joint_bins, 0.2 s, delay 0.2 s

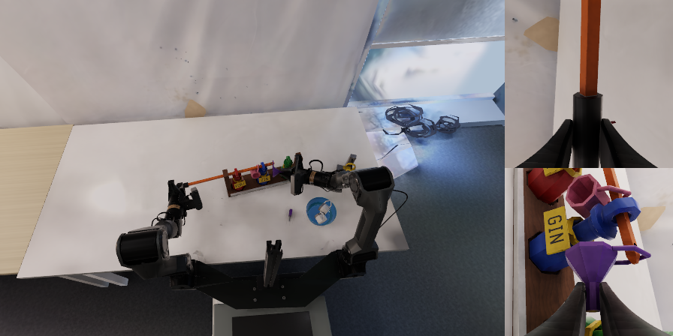R joints 8 109 -37 -60 -53 -36, 352 -97 99, 50 76 -41, 64 -1 77, 10. L joints 3 79 -6 4 -43 82, 296 311 124, 90 4 -44, -43 -10 -90, 20. Camera -183 39 1031, 52 -1 -86, -6 -100 -3

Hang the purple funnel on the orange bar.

128 128 128 128 128 128 13 119 128 127 117 129 132 0
